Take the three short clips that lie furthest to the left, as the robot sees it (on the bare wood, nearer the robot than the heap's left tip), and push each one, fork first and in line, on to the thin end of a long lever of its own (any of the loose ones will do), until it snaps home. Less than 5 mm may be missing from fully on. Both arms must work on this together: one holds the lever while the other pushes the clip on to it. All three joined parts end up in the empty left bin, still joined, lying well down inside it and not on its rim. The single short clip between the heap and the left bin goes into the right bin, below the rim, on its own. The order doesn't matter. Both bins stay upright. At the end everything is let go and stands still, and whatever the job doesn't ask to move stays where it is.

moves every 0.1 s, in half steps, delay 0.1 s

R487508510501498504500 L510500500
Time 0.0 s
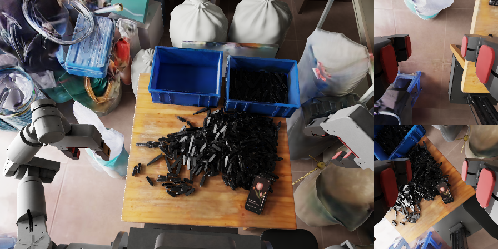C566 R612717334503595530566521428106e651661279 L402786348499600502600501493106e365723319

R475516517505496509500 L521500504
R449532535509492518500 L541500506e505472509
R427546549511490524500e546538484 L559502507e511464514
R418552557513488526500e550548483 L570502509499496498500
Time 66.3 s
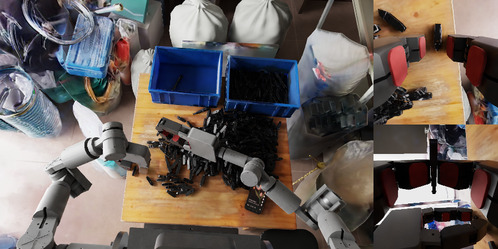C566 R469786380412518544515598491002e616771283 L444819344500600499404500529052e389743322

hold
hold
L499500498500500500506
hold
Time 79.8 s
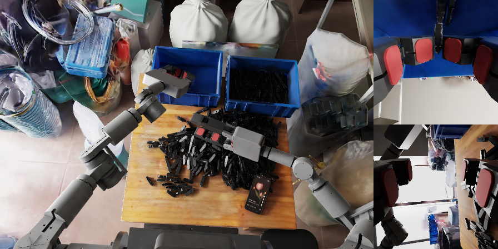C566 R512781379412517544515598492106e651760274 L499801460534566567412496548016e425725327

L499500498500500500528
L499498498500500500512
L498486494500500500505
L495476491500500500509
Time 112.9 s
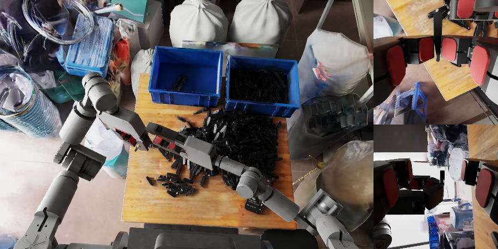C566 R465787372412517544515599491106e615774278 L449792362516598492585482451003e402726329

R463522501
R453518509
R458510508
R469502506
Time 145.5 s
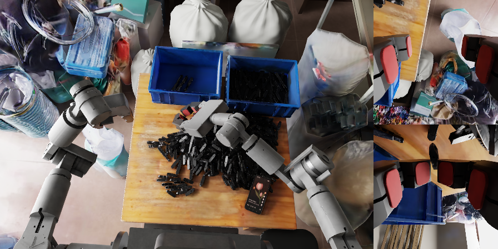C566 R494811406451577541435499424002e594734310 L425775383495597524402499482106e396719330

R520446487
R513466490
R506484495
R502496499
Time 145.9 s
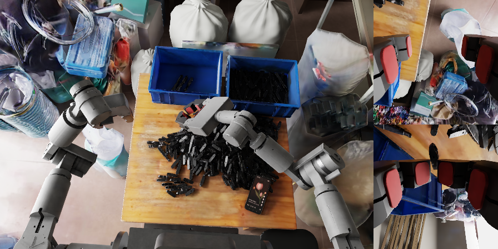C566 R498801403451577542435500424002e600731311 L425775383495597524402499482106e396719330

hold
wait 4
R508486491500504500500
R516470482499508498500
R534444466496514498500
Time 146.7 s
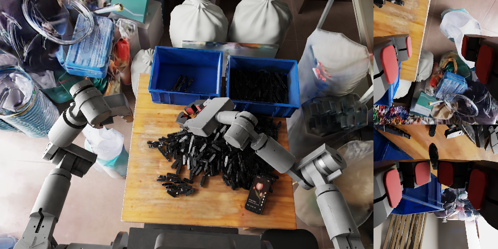C566 R499799401452577542433499426002e602731312 L425775383495597524402499482106e396719330

R551420455496520498500
R566420461498522497500
R573426471498522497500
R591448500496524498500
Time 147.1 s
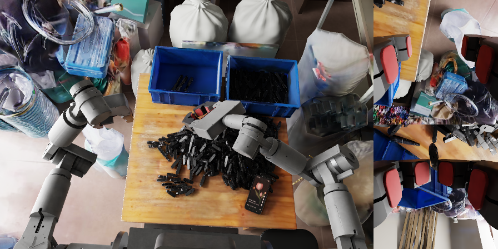C566 R510783393460579546423498436002e608726313 L425775383495597524402499482106e396719330

R607468526496524498500
R612478537498524497500
R616482541499524498500
R617484543499524498500
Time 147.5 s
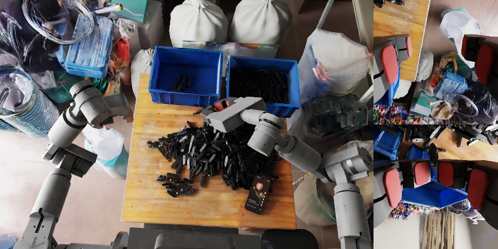C566 R532776398470581551413498450002e616721313 L425775383495597524402499482106e396719330

R617484543499524498500
R611490548499524498500
R607496553500524500500
R601502558500522500500
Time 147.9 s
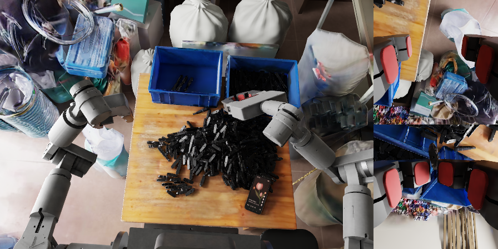C566 R556774408479581554406499466002e624719312 L425775383495597524402499482106e396719330

R598510563500522500500
R586522565502520499500
R576530562502518499500
R550558557502510499500
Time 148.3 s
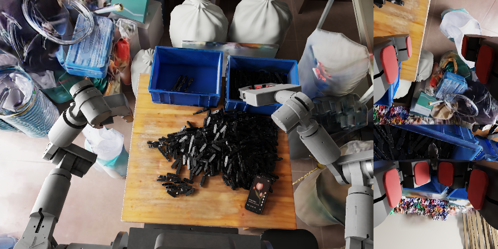C566 R576776422488581558402498482002e626719312 L425775383495597524402499482106e396719330

R529584553500504500500
R512588544
R507584538
R500568526
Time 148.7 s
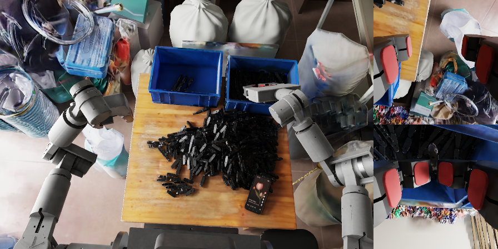C566 R582793432490581558401498486002e623724311 L425775383495597524402499482106e396719330

R498550517
R499534508
R499522506
R501510504
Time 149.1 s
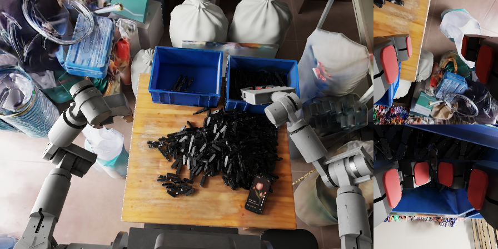C566 R582803435490581558401498486002e621728311 L425775383495597524402499482106e396719330

hold
hold
hold
R500498500500500500540
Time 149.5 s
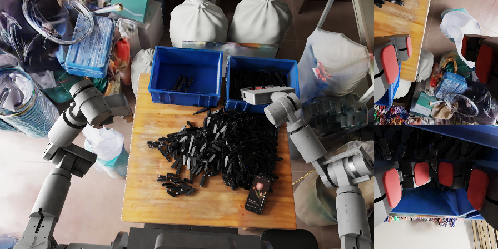C566 R582804435490581558401498486002e620728311 L425775383495597524402499482106e396719330

R500498500500500500540
R500498500502500499525
R499498498502500499514
R499488496
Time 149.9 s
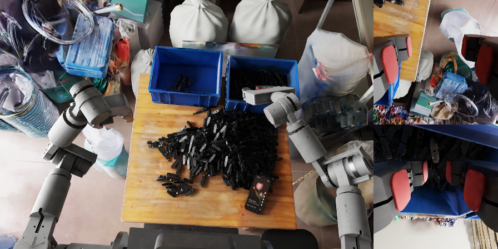C566 R582804435491581558401499485050e620728311 L425775383495597524402499482106e396719330

R501480494500502500511
R503458485
R501438479
R504420469500500500510
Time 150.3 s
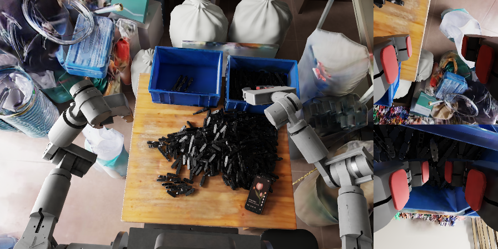C566 R582798433492581558401500486051e622726311 L425775383495597524402499482106e396719330

R502406460
R504402456500500500540
R506402455500500500540
R504426466500500500520
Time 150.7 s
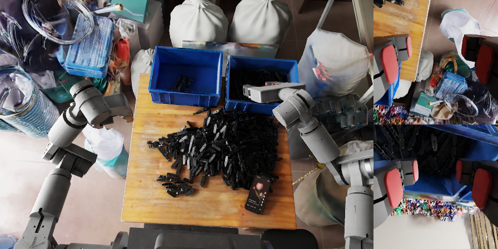C566 R582778425492581558401500486086e627719311 L425775383495597524402499482106e396719330

R503452478500500500529
R500476490500500500505
R500494497
hold
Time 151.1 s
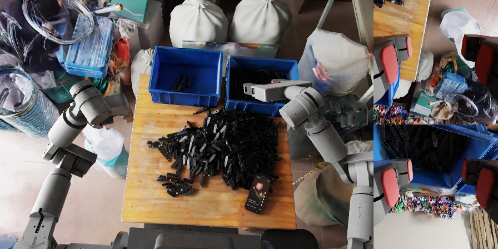C566 R583769421492581558401500486106e629714311 L425775383495597524402499482106e396720329

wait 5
L490504487
L481508472
L463514450
L451518431e436524484
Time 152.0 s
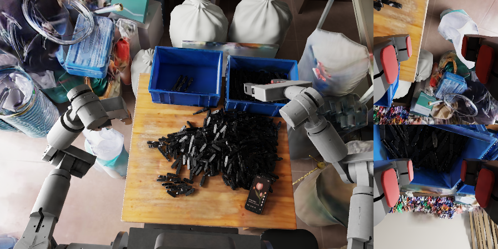C566 R583769421492581558401500486106e629714311 L423776379495597525402499483106e393722329

L458516444e432506485
L473512463
L486506483
L496502495e489494499
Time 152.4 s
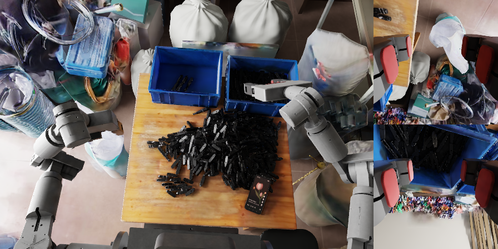C566 R583769421492581558401500486106e629714311 L415778369494597524402499482106e384725326

Le490492500
hold
hold
hold
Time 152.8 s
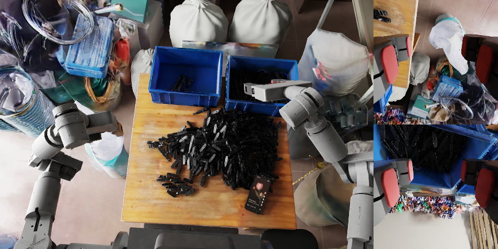C566 R583769421492581558401500486106e629714311 L415779368495597524402499482106e383725326

hold
hold
hold
hold
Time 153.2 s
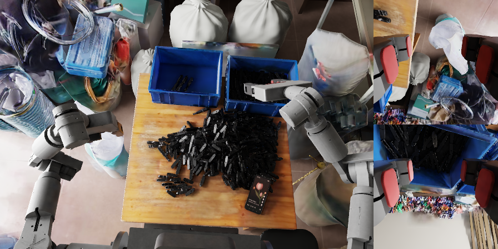C566 R583769421492581558401500486106e629714311 L415779368495597524402499482106e383725326

hold
hold
hold
hold
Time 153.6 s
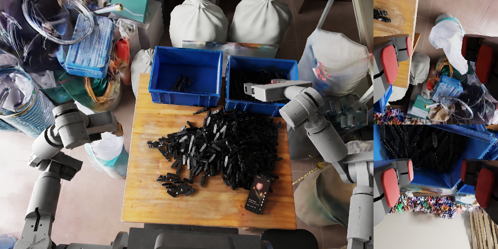C566 R583769421492581558401500486106e629714311 L415779368495597524402499482106e383725326

hold
hold
hold
hold
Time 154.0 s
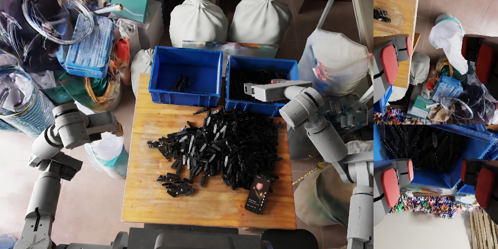C566 R583769421492581558401500486106e629714311 L415779368495597524402499482106e383725326

done
